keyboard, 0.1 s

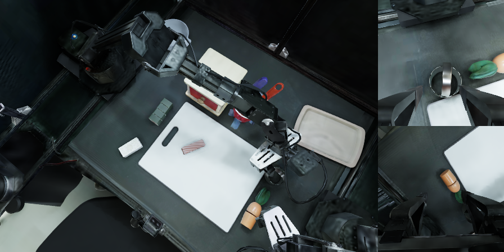R 188 576 -143, -17 98 -7, -38 0 93, 65. L 260 635 25, 37 76 -53, -80 -2 -59, 50. Camera 703, -2 97 24, 100 2 0

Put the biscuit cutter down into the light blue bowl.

L> d1 r1 s1 x40
